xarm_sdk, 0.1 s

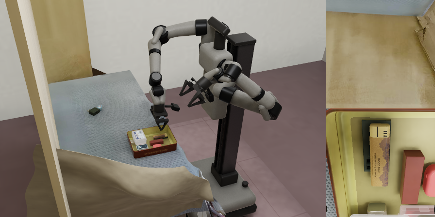R 345 75 103, 0 0 -100, 5 100 0, 84. L 279 261 358, 79 0 -62, -3 100 -4, 89. Camera 829 1504 1233, -28 -78 -56, -94 33 0
right.set_servo_cartesian([345.0, 75.4, 102.8, 179.7, 0.1, 177.3])
right.set_gripper_position(794)
left.set_servo_cartesian([278.9, 261.3, 357.7, -176.2, 51.7, -175.2])
left.set_gripper_position(844)

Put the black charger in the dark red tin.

right.set_servo_cartesian([355.7, 73.1, 103.3, 178.7, -1.1, 173.6])
right.set_gripper_position(804)
